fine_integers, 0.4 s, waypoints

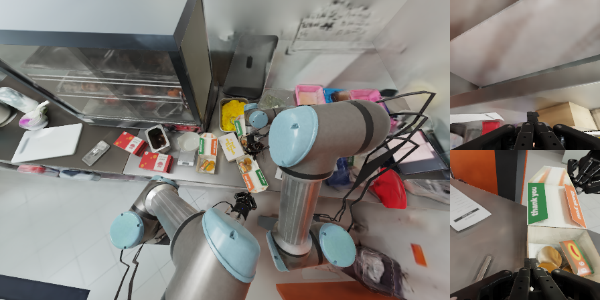R 386 -144 43, -65 -16 -74, -36 93 11, 3. L 181 -111 51, 74 -40 -54, 48 88 0, 1. Camera 80 -1 866, 39 5 -92, 5 -100 -3
38631,-14376,4312,4900,-23518,357,273,18146,-11070,5102,5361,20891,-2915,51

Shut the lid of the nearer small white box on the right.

38538,-14377,4337,4878,-23467,337,0,25766,-8550,13838,5355,20893,-2877,24
